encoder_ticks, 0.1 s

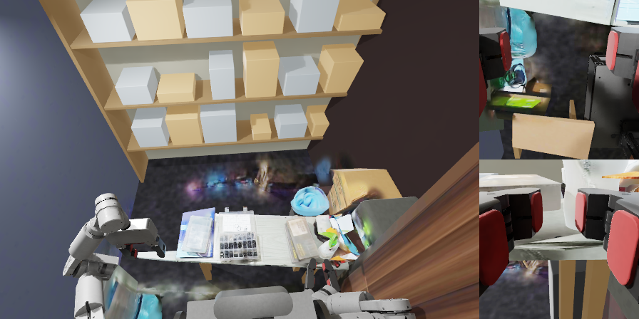R joints -79 113 64 80 67 -136 42, 312 -365 39, 99 -17 -3, -17 -99 -1, 51. L joints -148 -62 126 -113 -73 133 -65, 376 428 144, -1 0 -100, -4 -100 0, 106. Camera -47 22 1266, 65 -3 -76, -7 -100 -2
1150,3339,2772,2957,2812,500,2520,51,364,1337,3482,768,1223,3564,1311,106

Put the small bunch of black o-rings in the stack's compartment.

1140,3333,2758,2925,2797,518,2498,51,364,1337,3482,768,1223,3564,1311,106
